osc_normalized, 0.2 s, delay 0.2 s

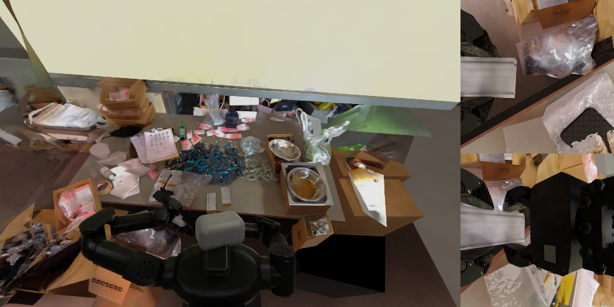R 317 258 121, 48 71 -51, 83 -56 0, 57. L 339 292 110, 13 20 -97, 83 -56 0, 57. Camera -102 -27 1261, 64 -2 -77, 0 -100 2

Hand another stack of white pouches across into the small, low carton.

[-0.005, -0.005, 0.000, -0.010, 0.002, 0.005, -0.59, 0.000, 0.000, 0.000, 0.000, 0.000, 0.000, 0.05]
